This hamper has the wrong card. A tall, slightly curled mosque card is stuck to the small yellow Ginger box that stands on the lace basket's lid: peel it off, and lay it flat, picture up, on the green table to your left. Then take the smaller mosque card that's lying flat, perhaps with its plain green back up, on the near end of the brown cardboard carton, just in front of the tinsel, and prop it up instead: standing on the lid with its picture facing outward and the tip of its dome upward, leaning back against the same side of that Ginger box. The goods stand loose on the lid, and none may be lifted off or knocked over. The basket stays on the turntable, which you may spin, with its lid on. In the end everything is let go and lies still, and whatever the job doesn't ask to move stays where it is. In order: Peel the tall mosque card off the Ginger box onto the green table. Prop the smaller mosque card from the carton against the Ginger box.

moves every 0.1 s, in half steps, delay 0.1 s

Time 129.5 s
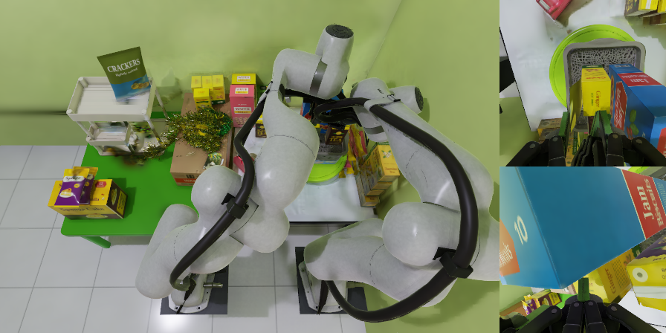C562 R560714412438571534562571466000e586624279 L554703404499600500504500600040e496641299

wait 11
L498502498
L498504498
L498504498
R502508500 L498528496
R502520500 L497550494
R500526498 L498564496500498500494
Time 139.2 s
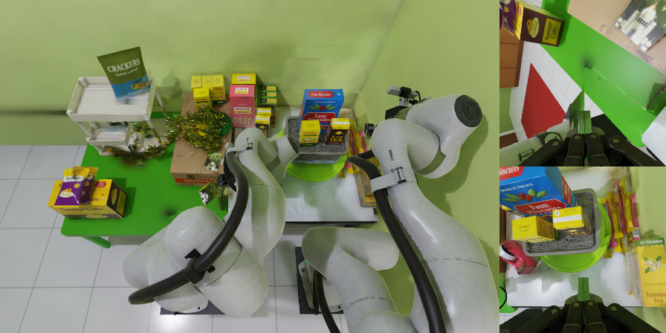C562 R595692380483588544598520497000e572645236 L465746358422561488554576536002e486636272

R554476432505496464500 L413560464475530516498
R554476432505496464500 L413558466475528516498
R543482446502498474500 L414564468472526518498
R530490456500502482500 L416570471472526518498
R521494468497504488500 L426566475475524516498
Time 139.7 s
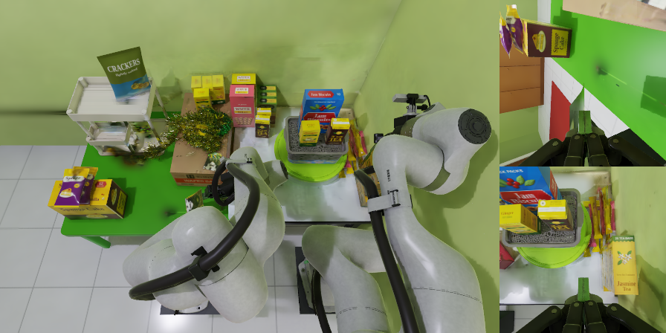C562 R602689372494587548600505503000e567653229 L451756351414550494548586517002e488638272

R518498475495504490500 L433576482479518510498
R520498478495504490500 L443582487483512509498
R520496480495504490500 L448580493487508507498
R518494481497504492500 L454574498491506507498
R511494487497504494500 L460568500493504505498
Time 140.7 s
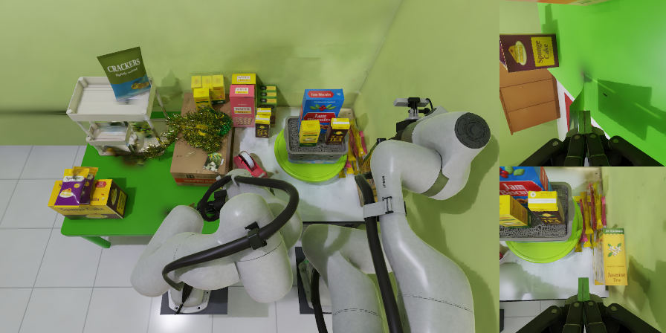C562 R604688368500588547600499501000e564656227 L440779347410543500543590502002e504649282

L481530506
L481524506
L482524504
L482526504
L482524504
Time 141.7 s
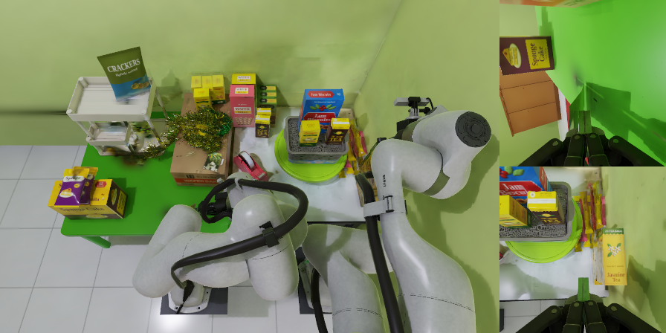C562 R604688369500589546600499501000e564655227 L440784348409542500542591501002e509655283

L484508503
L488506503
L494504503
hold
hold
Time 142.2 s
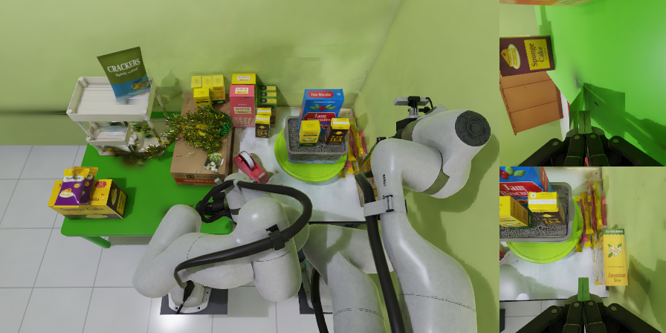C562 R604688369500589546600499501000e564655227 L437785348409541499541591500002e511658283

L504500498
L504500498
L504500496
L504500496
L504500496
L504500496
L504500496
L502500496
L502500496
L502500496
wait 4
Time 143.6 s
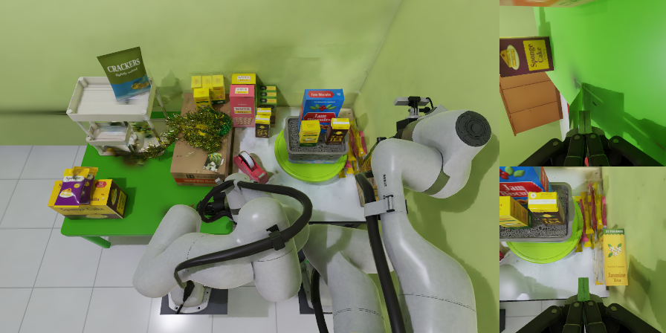C562 R604688369500589546600500501000e564655227 L438785348409542499542591499002e511658283

L496498500
L496498500
L496498500502498500534
L498498500502498500534
L500498500502498500530
L502498500502500500520
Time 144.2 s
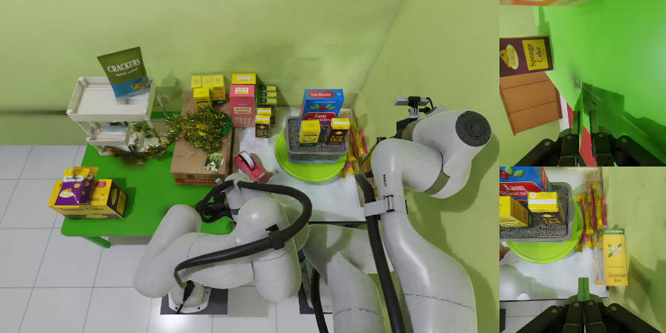C562 R604688369500589546600500501000e564655227 L438785348409542499542591500021e511658283

L516496499502500500510
L532494501
L548490500
L560482501
L550458502500500496500
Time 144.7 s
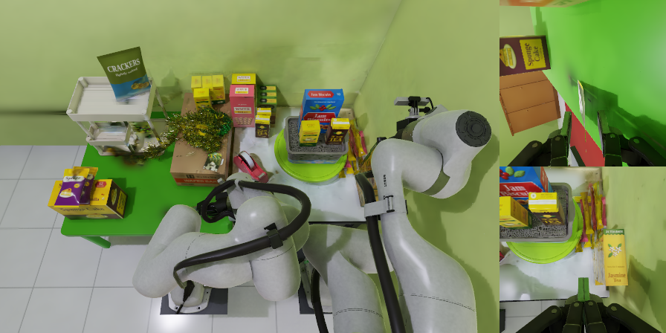C562 R604688369500589547600500501000e564655227 L442786348410544499544590499036e510656283

L536434503499502488500
L522418502496502482507
L512412495490504477507
L507422489488504477507
L505436484486506479500
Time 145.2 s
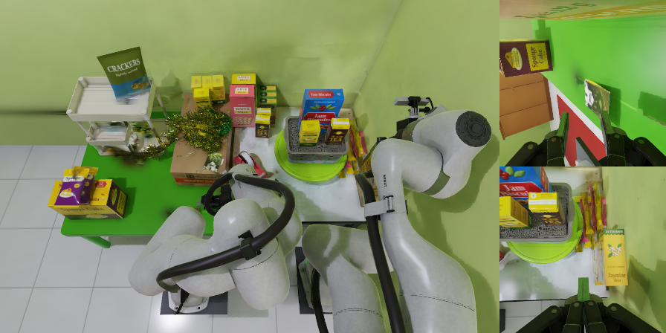C562 R604688369500589547600500501000e564655227 L449774352414551500551586501043e500646278

L505444486486506481505
L505446490487508483500
L509442509490510481508
L516438525490510477507
L524434550490512473515
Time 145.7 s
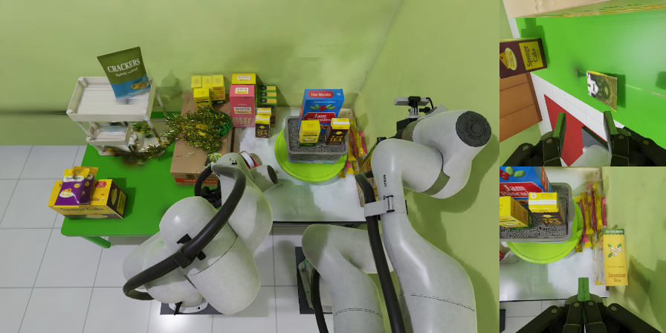C562 R604688369500589547600500501000e564655227 L451765351424565497565576496052e482633275

L532432567491514469510
L537438582491512467518
L542442590493512465511
L541454582495512469508
L539462582493512465505
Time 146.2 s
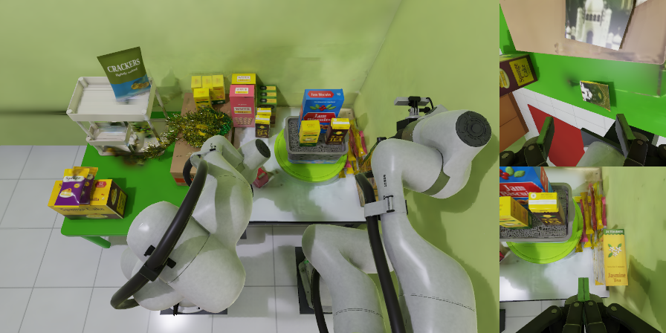C562 R604688369500589547600500501000e564655227 L455755363438579496578561489077e473629274

L537468582492512459506
L531472581488512455506
L523476578486510451500
L518482574484510450500
L514486569482510450500
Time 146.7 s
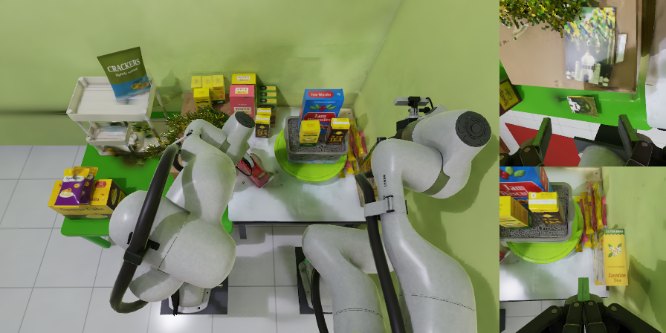C562 R604688369500589546600500501000e564655227 L459750376460591493591539483082e467625281

L512494565484512450500
L512498565484512452500
L513510561487510461500
L513516557492508471500
L514520551496508480500
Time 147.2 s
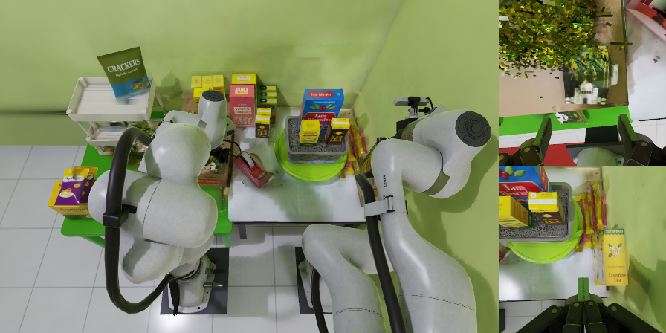C562 R604688369500589546600500501000e564655227 L459751385486598485597511478082e458622294

L514520541497508486500
L511516535499508490500
L507510531501506494500
L502508528500506496500
L498506528502508498500
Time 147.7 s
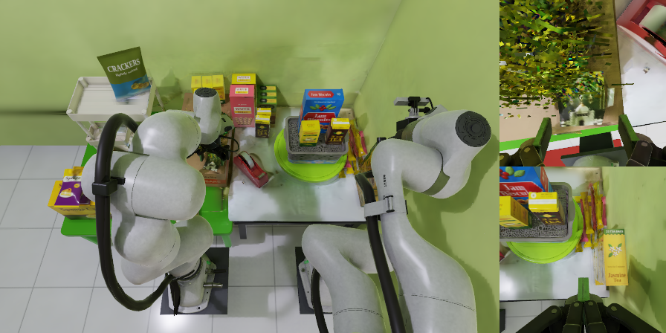C562 R604688369500589546600500501000e564655227 L461756390495598482597501477082e452622305

L498506528502508498500
L498506526502508498500
L496500522502506500500
L496496520502506500500
L496492518504506502500
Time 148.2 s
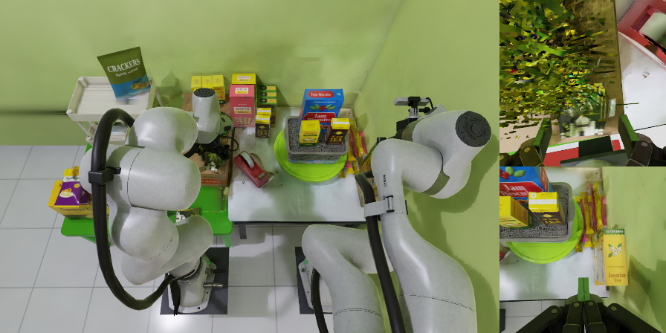C562 R604688369500589546600500501000e564655227 L461759391497598481597499477082e449623309

L494488518504506502500
L495488516504508502500
L495488516504506502500
L495490512504506502500
L497492508
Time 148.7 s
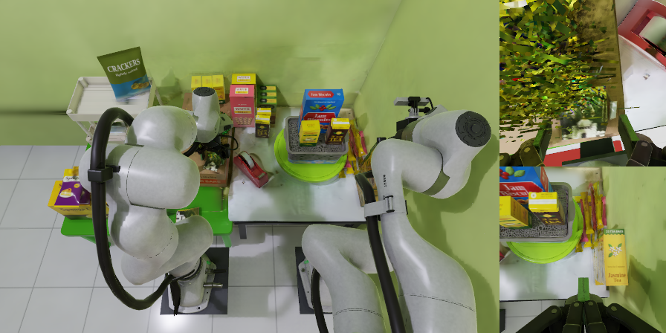C562 R604688369500589546600500501000e564655227 L461758393496598482597499476082e449623310

L498496502
hold
hold
hold
hold
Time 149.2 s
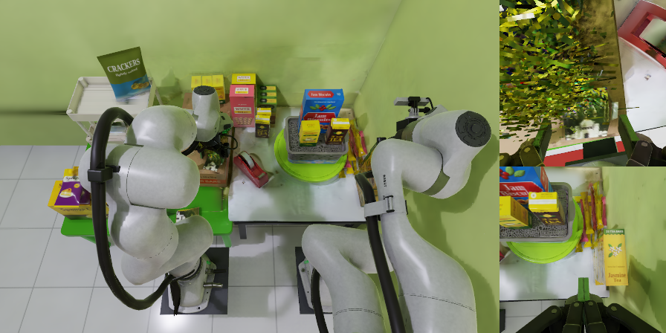C562 R604688369500589546600500501000e564655227 L461758394496598483597500474082e449623310

hold
L501506492500502500494
L499514488500502502494
L499516486
L497520488
L499522490
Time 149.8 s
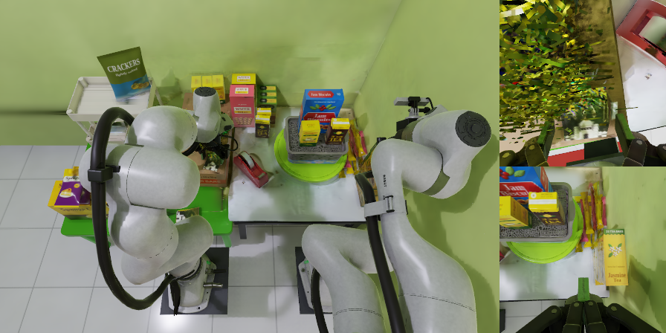C562 R604688369500589546600500501000e564655227 L461758393495598483596500473076e449623310

L499522494
L500522496
L502522496
L504522496
L504524496
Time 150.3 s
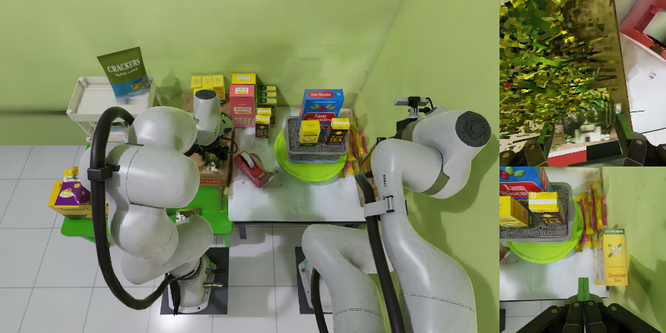C562 R604688369500589546600500501000e564655227 L460760393494598483596501471076e448623310

L504524496
L504520498
L504520496
L504520496
L504520496
L504520496
L504520496
L504520496
L504520496
L504520496
L504522496
L504522496500494498495
L504522496500494498495
L504518496498494498493e493502513
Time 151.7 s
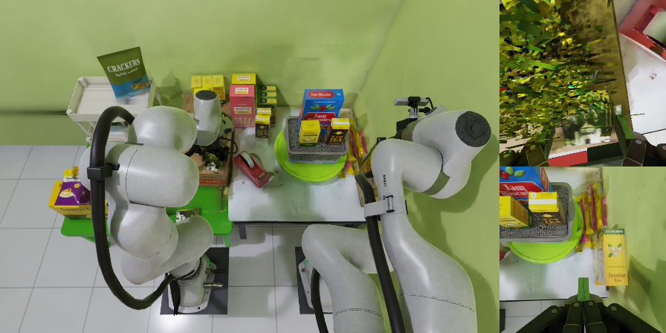C562 R604688369500589546600500501000e564655227 L460761393494598484595501470073e448623311

L501520494498494498500
L501518494498494498493
L501518492498494498500
L499518492498494498493
L499520490496494498500
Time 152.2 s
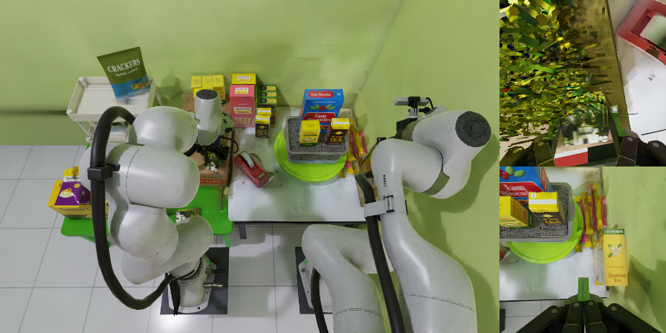C562 R604688369500589547600500501000e564655227 L461760394494599485595501470063e448623310

L499520490496494498494
L499520488496494498500
L499520488496494498500
L499520488496494498500
L499520488496494498490
L499520488496494498490
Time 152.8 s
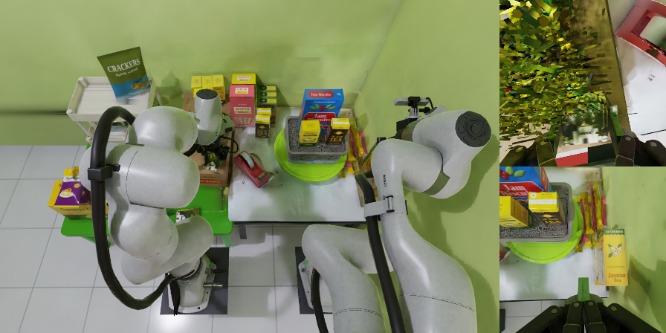C562 R604688369500589547600500501000e564655227 L461760394494599485595501470060e449623310

L499520488496494498490
L499520488496494498490
L499520488496494498490
L499524488496494498490
L499526488496494498490
L499524488496494498490
L499526488496494498490
L499526488496494498490
L499524488496494498490
L499526488496494498490
L499526488496494498490
L499526488496494498490
L499526488496494498490
L499524488496494498490
L499524488496494498490
L499524488496494498490
L500500500500500500490
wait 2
L500504498498500500460
L503508494498500500460
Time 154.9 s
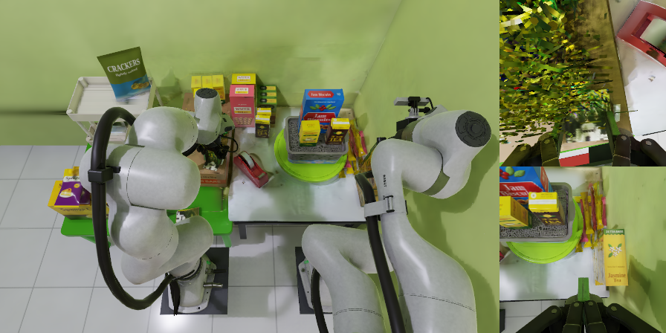C562 R604688369500589547600500501000e564655227 L461759395493599486595502470052e449623309

L503508494498500500460
L501510492496500500460
L497512490496498500468
L493512489496496500478
L493514489496496500489
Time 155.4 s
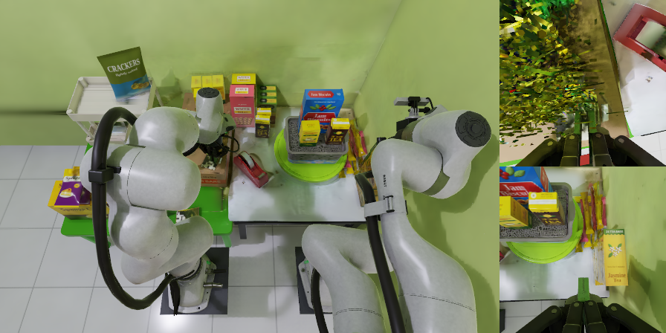C562 R604688369500589547600500501000e564655227 L462758395493599487595502469006e449623309

L493512489
L495512492
L495512492
L495500490
L495488490
L495484490496498500536
L495482490496498500536
L491484491496498498540
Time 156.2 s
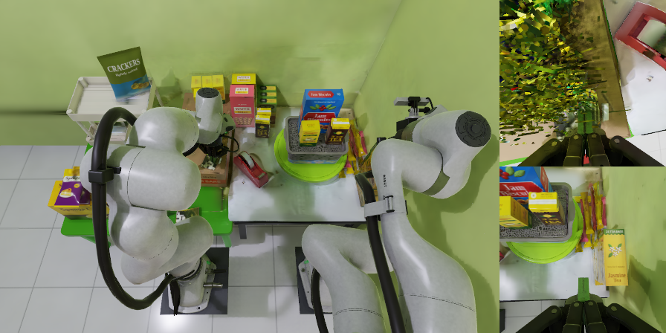C562 R604688369500589547600500501000e564655227 L461758395493599486595502469009e449623309

L488486495496498496540
L484488499498498496540
L482492500499498494539
L486494499498498496530
L492494499498498496520
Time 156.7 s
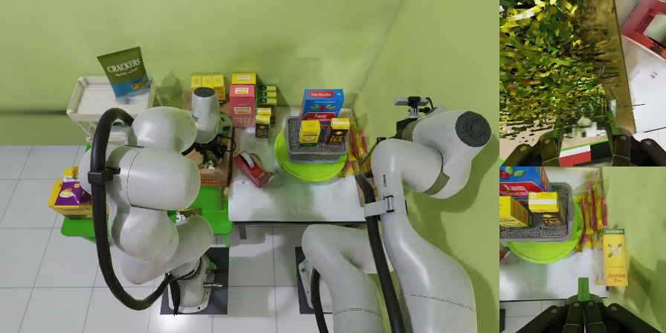C562 R604688369500589547600500501000e564655227 L459758394494599485595501469058e449623309

L498494498498500496510
L502494498
L504494498
L504494498
L502494498
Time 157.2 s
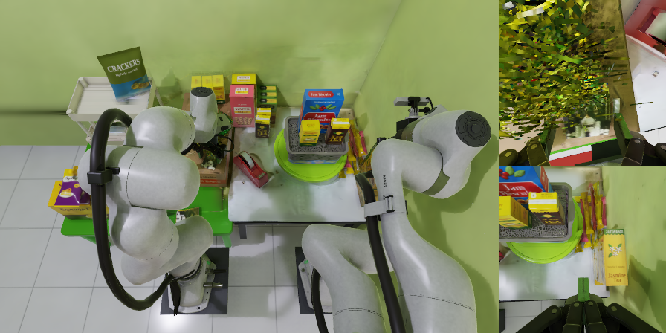C562 R604688369500589547600500501000e564655227 L458758394495599485595500469073e449623309

L500494498
L500494500
L500494500
L500494502
L500494502
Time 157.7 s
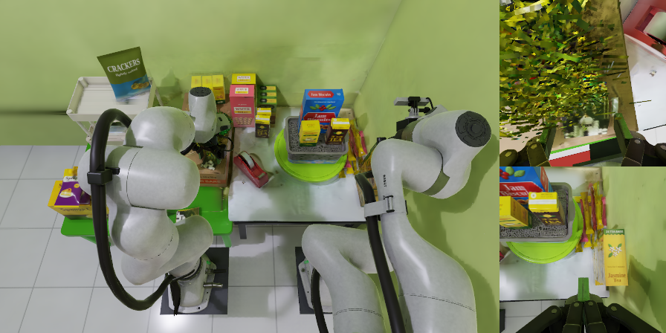C562 R604688369500589547600500501000e564655227 L458758394496599484595499469073e449623309

L500496502
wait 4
L504508498
L504516498496500500500
L504516496
L504520498
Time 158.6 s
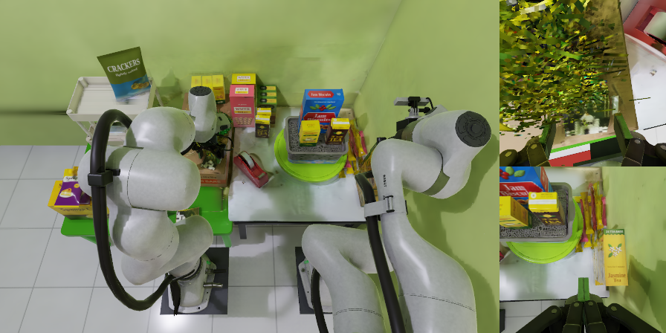C562 R604688369500589547600500501000e564655227 L458757394496599484595499469073e449623309

L504524500
L504524502
L504526502
L504526504
L503526506
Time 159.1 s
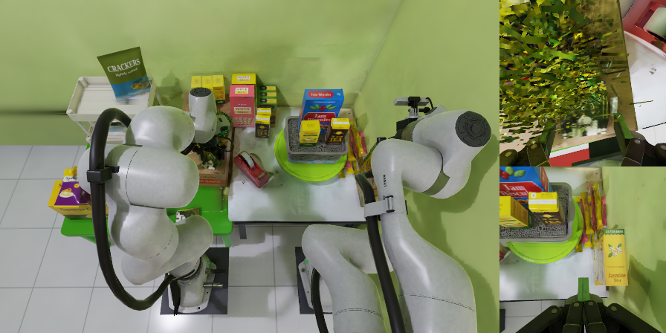C562 R604688369500589547600500501000e564655227 L458759393497598482595497469073e448623310

L505526508
L505526510
L505522510
L505520510
L505520510
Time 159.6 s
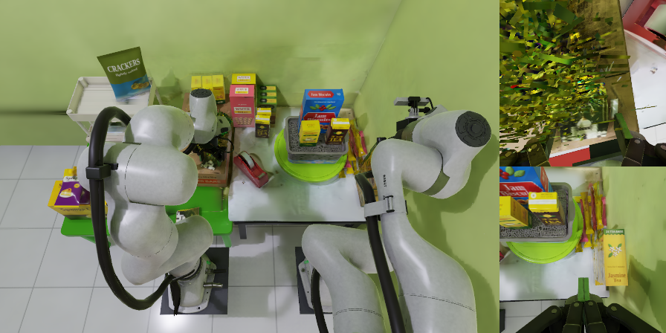C562 R604688369500589547600500501000e564655227 L458760392497598481595497468073e447623311

L505520510
L505520510
L505518508
L505518507
L505518507
L506518505
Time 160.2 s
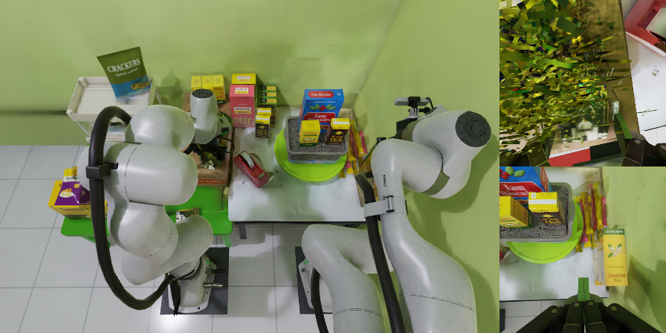C562 R604688369500589547600500501000e564655227 L458760393495598482595499469073e447623311

L506518505
L504518504
L504516504
L504518504502500500500
L504518504
L504518502
L504518502500498500493
L504518502500498498493
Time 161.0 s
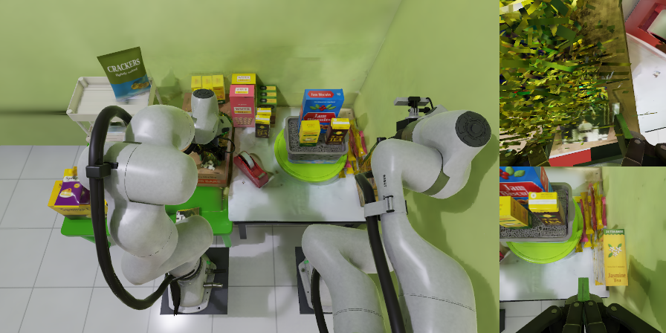C562 R604688369500589547600500501000e564655227 L458761393494598483595500469072e447623311

L506518501500500498493
L507516495e495502510
L507516495
L505514494
L505514494
